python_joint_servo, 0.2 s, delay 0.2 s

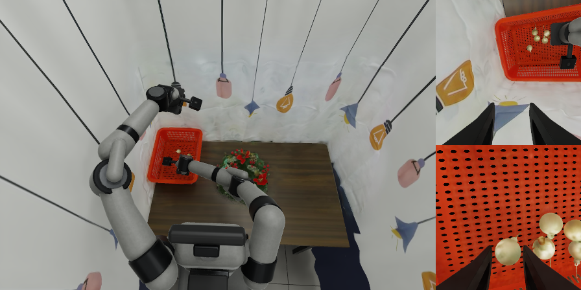R joints -40 -15 -70 -59 0 57 -29, 445 184 47, 19 21 -96, 98 -9 18, 30. L joints -118 34 -99 -70 33 10 -68, 521 162 460, 26 -1 -97, -95 18 -26, 33. Camera -106 -37 1244, 51 3 -86, 4 -100 -1
right.servo_j([-0.691, -0.265, -1.223, -1.034, -0.004, 1.002, -0.511])
right.gripper.move(0.030)
left.servo_j([-2.053, 0.591, -1.727, -1.220, 0.575, 0.172, -1.179])
left.gripper.move(0.033)

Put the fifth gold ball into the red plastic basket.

right.servo_j([-0.691, -0.268, -1.222, -1.031, -0.011, 0.987, -0.503])
right.gripper.move(0.042)
left.gripper.move(0.034)
